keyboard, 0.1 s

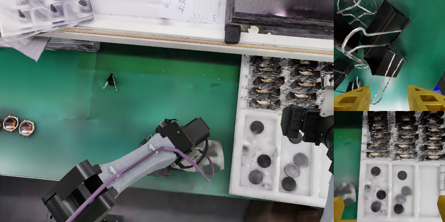R 307 733 191, 6 86 50, 100 -2 -9, 93. L -31 1002 139, -22 97 0, -8 -1 -100, 35. Camera 1046, 0 96 27, 100 0 0

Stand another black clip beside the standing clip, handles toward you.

L> x4
